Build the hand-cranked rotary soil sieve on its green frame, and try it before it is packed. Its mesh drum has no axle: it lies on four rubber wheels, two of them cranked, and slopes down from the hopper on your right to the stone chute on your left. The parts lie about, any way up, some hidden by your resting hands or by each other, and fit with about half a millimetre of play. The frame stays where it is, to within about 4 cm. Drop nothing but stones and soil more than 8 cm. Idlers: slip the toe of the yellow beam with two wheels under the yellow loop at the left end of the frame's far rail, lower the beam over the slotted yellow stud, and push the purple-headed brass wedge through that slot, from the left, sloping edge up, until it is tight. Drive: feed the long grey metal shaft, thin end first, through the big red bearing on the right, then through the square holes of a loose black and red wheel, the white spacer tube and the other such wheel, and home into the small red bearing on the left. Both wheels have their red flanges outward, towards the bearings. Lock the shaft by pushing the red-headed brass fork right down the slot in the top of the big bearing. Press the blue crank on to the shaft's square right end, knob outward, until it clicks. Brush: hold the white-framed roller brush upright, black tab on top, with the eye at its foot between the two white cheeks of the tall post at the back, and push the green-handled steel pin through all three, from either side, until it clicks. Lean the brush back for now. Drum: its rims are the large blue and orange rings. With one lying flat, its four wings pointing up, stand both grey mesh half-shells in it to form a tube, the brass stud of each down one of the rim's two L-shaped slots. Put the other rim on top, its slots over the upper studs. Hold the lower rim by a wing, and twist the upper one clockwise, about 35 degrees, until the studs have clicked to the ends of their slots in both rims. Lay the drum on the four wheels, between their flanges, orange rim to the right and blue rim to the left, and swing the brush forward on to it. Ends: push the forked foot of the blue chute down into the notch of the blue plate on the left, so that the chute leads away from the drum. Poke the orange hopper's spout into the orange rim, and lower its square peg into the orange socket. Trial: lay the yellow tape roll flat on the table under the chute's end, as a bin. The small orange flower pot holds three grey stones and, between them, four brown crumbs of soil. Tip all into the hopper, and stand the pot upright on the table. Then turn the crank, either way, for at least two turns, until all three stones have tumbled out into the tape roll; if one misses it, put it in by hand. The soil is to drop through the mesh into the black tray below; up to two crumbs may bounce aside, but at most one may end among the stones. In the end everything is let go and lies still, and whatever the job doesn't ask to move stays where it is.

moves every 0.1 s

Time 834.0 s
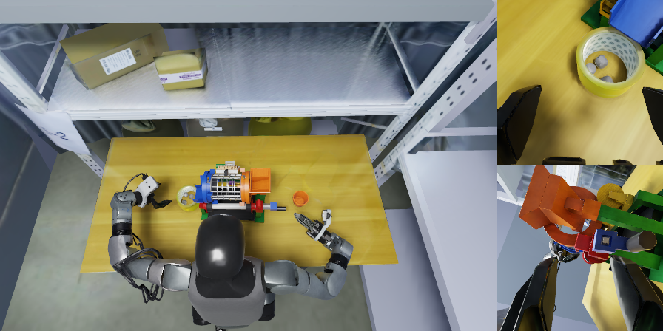C562 R545742329421489560507596526038e564727269 L426749351561566544559500419080e411716286

done
